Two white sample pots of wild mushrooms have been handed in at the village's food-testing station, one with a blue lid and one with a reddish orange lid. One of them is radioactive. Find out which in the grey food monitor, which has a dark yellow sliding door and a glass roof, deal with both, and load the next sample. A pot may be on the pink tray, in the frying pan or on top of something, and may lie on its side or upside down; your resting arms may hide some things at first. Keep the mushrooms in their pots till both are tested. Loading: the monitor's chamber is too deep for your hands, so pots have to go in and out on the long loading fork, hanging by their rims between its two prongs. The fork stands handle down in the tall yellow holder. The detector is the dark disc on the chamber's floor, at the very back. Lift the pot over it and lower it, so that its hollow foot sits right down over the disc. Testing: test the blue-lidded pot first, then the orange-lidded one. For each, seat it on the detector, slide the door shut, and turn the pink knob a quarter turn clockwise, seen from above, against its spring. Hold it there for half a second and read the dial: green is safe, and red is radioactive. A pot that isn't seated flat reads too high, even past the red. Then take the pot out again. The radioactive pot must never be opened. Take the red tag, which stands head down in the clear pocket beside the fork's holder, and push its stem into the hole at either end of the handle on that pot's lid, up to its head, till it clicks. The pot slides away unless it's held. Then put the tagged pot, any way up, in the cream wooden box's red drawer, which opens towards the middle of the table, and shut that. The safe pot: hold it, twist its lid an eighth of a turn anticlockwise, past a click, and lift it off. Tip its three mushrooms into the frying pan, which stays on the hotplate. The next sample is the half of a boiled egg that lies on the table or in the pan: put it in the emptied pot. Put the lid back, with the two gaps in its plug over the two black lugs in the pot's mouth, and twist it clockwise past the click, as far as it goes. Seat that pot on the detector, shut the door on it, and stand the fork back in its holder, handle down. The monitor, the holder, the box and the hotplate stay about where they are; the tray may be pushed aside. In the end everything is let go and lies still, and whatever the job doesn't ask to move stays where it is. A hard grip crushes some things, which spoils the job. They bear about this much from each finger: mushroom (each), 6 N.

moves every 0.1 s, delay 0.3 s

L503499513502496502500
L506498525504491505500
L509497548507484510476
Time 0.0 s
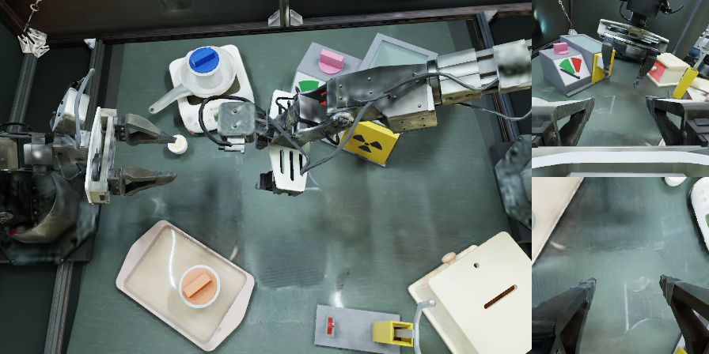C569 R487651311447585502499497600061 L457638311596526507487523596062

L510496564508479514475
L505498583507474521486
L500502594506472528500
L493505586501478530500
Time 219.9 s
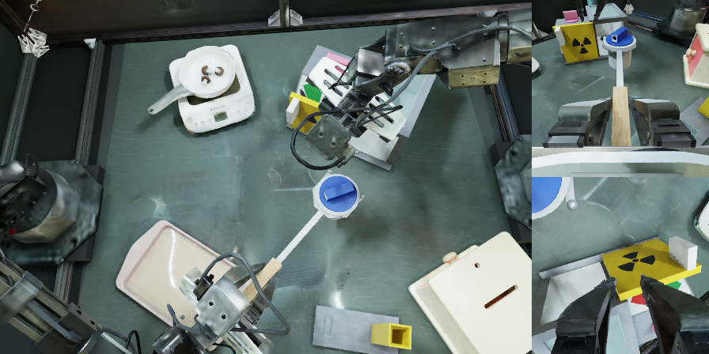C569 R520651330475596511423474558022 L492654271561543567426499568018

R471494517498494490500 L530515516499489499490
R478493513499496494500 L518509509499494499490
R487493508499498498500 L508503500
R494493504 L503500496
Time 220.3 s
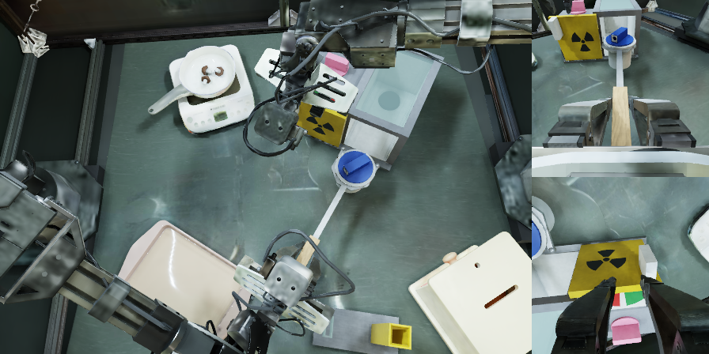C569 R507650338499600508413495548022 L509664282545543578414499551018

R498493503 L502499494
R499493502 L502499495
R499493501 L502499495
R499493502 L502498496
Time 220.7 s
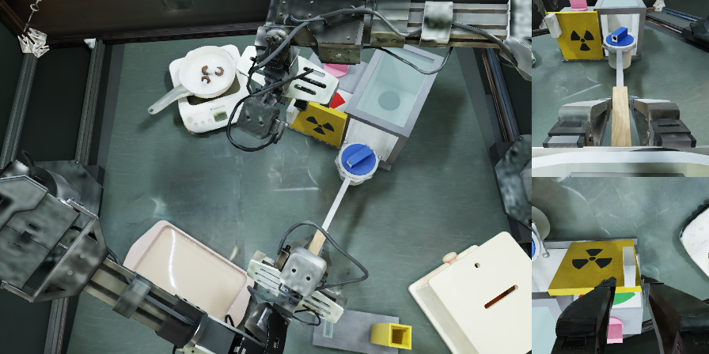C569 R502650340503600507411499546022 L511666284542543580412499547018

R499495501 L501500496
R499496500 L500500497
R500497500 L500500498
L500500498
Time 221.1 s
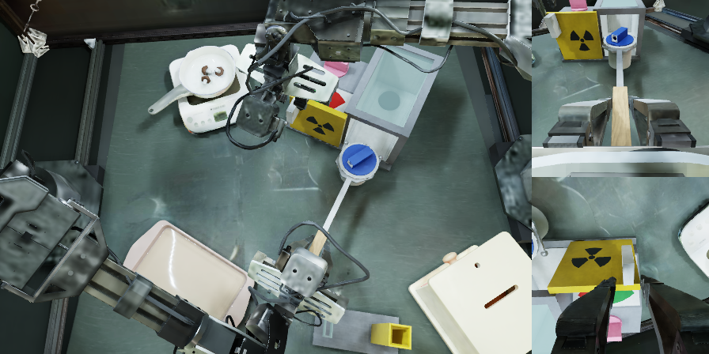C569 R502649340503600507411499546022 L512665284542543580412500547018

hold
R500498501
R500498501
hold
hold
R499498499
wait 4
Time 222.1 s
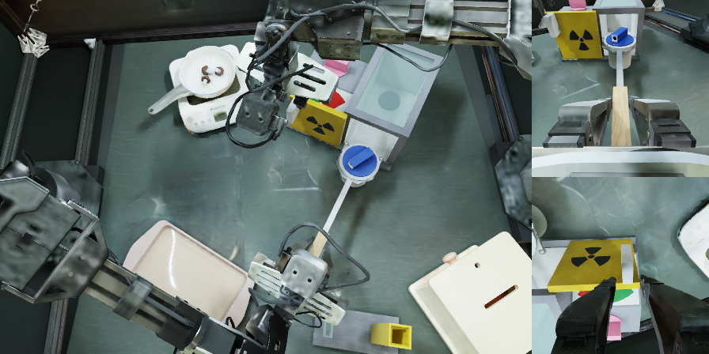C569 R502649340503600507411499546022 L512665284543543579412500547018

L502500503
L503500505
L508499514501500499490
L513499524
L517499534
L519500541
L520499543
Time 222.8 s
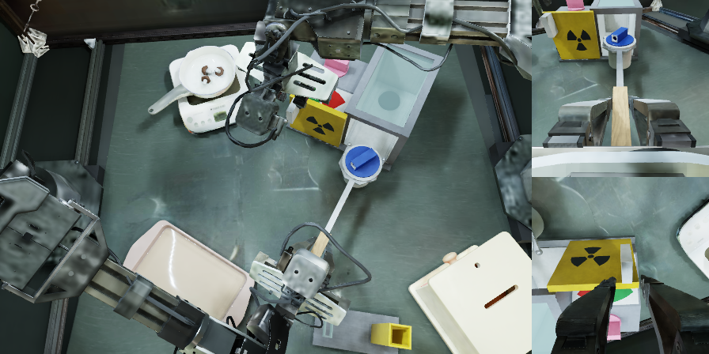C569 R502649340502600507411499546022 L512666284544543579413500548018

L521499542
L521497540
L521495539
L521493538
